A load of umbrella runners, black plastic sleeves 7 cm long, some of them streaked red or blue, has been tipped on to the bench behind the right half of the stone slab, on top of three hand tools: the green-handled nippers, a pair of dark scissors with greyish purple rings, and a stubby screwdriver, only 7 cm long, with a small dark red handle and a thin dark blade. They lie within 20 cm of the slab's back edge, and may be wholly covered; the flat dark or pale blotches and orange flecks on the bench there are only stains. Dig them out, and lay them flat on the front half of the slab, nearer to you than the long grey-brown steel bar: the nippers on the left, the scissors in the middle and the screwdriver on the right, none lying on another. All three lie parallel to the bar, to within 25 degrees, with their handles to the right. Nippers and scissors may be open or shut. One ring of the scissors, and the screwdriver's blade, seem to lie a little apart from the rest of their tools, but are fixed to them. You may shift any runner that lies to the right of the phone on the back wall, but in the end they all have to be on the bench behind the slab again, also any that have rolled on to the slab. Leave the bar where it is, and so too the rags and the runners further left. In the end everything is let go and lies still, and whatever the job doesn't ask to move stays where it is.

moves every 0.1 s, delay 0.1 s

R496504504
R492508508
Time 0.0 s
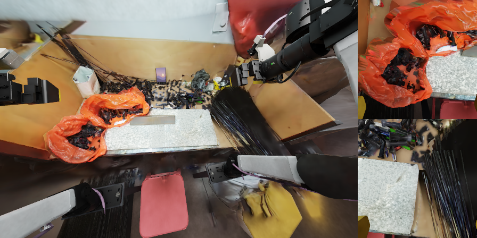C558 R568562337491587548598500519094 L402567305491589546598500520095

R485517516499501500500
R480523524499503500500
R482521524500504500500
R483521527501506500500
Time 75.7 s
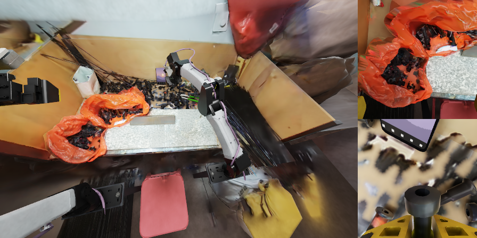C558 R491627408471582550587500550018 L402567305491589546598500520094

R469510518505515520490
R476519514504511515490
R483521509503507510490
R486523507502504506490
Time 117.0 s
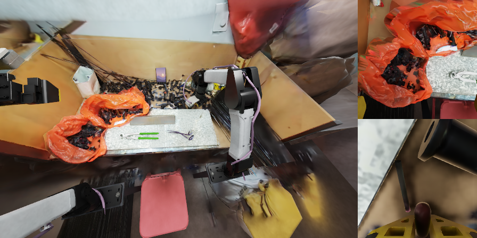C558 R542642370507600501442503581012 L402567305491589546598500520094

R503455480500507501490
R503459476499508500490
R501471483499506501490
R499480491500504501490
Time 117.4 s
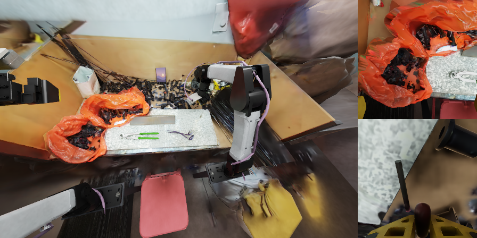C558 R543633364507600500448504585012 L402567305491589546598500520094

R499486497
R499487499
R499486500
R498487500
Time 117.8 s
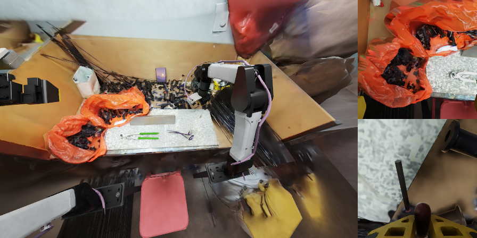C558 R543632363508600498449505586012 L402567305491589546598500520094

R498487501
R498488502503500501490
R498492502
R499497502
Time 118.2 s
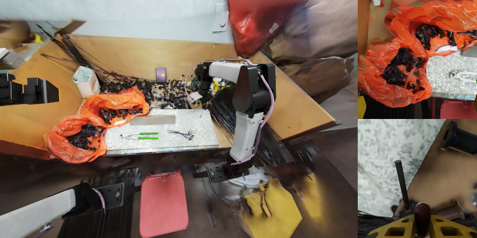C558 R543629363507600500449503586012 L402567305491589546598500520094

hold
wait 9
R501501493500503500490
R503501484500506500490
R507501463500513500490
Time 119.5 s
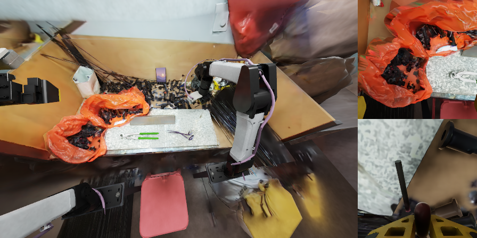C558 R543630362507600500451503587012 L402567305491589546598500520094

R509499447500519500490
R511498434502525500490
R511498430503529500490
R513501427503531500490
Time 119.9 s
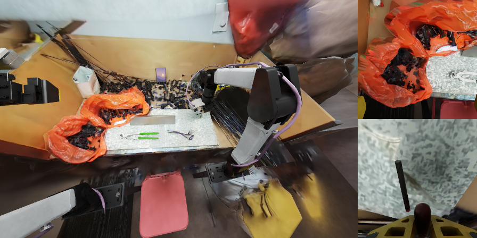C558 R547629341508600497469505595012 L402567305491589546598500520094

R513502427503533500490
R512509434503531499490
R510514441503529499490
R506523464502521499490
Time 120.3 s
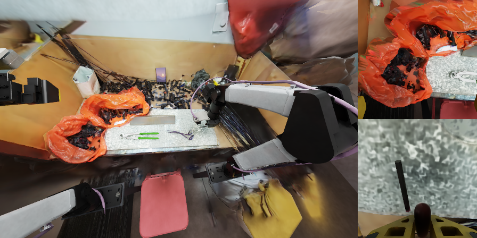C558 R550629318508600497496503600012 L402567305491589546598500520094

R503528484501514500490
R501527499501508500490
R500526503501504500490
R500519501
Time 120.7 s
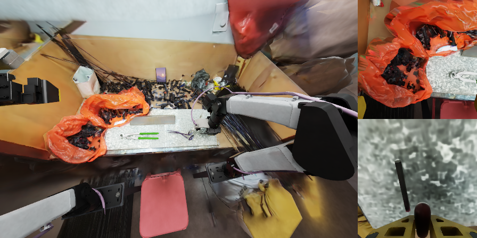C558 R551636314508600497507502600012 L402567305491589546598500520094

R501513500
R501508499500502500516
R502508497499501499516
R503508495498501499513
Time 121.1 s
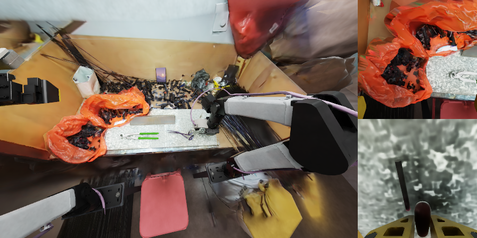C558 R551637315507600499507500600026 L402567305491589546598500520094

R503508494
R503506495
R502504497
hold
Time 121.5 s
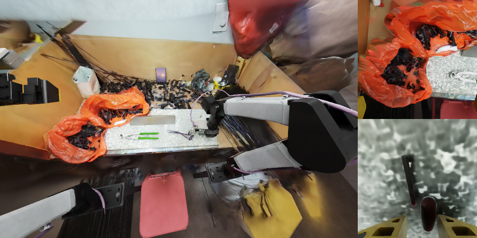C558 R551639314508600497508502600026 L402567305491589546598500520094

hold
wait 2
R499490500
R498480500
R501463501
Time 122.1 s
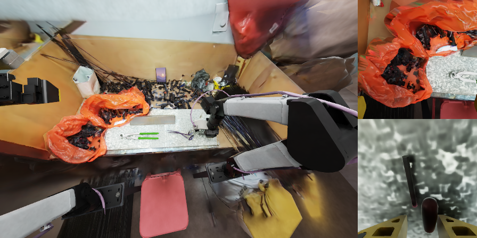C558 R551638313509600496508503600026 L402567305491589546598500520094

R502448503
R511438503501500500540
R520435499499499500540
R528439495497499498540
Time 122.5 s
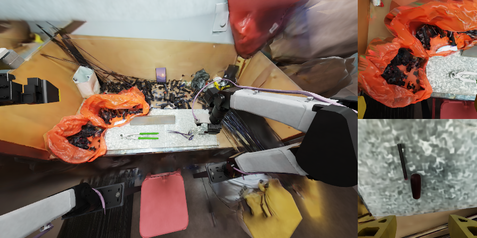C558 R552622318507600501510499599065 L402567305491589546598500520094

R528442492496497498529
R522453490496496498519
R518463490496495498505
R511476489496495498500
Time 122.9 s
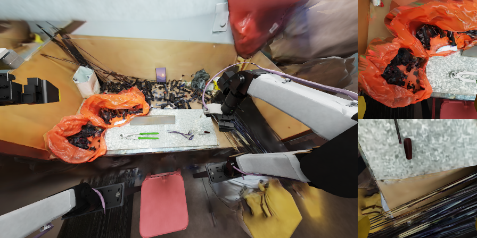C558 R559608318507600499511500599093 L402567305491589546598500520094

R507485491497496499500
R504490494499497499500
R504491496
R503491498
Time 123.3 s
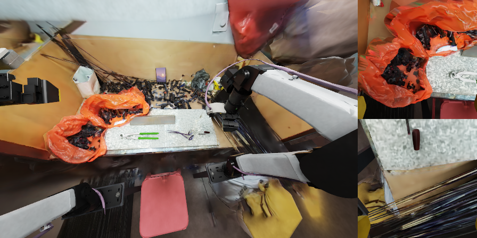C558 R560606316508600496510503599093 L402567305491589546598500520094

R503491499
R503492500
R502494500
R501497500
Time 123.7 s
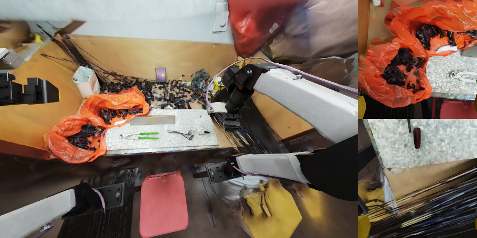C558 R560604316508600497508502600093 L402567305491589546598500520094

hold
hold
hold
hold
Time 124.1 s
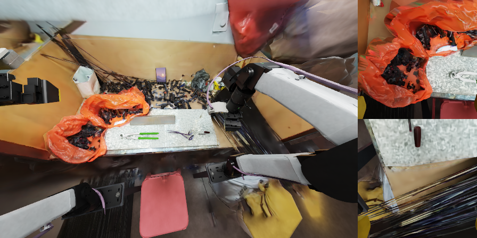C558 R561604316508600497508502600093 L402567305491589546598500520094

hold
hold
hold
hold
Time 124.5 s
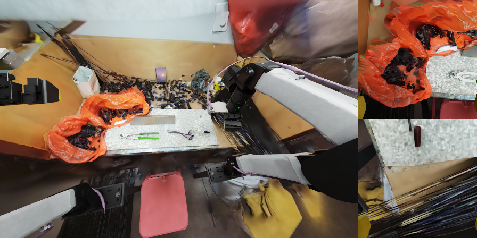C558 R561604316508600497508502600093 L402567305491589546598500520094

hold
hold
hold
hold
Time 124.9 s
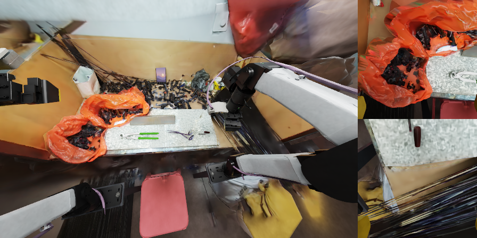C558 R561604316508600497508502600093 L402567305491589546598500520094

hold
hold
hold
hold
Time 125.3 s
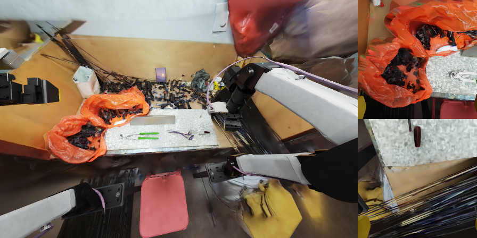C558 R561604316508600497508502600093 L402567305491589546598500520094

done
